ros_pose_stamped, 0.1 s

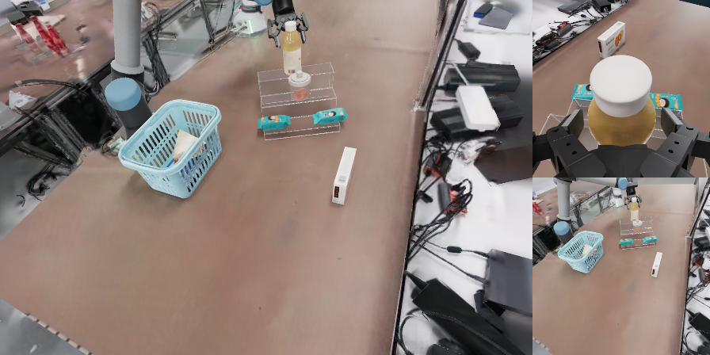R 499 377 266, 44 -63 -64, -82 -57 0, 85. Camera 875 -595 759, -33 56 -76, 91 39 -11
pose: {position: {x: 0.4986, y: 0.3768, z: 0.2658}, orientation: {x: 0.802, y: -0.419, z: 0.376, w: 0.198}}
gripper: {position: 0.0849}

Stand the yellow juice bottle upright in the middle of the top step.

pose: {position: {x: 0.4944, y: 0.3823, z: 0.2731}, orientation: {x: 0.803, y: -0.419, z: 0.375, w: 0.199}}
gripper: {position: 0.0850}
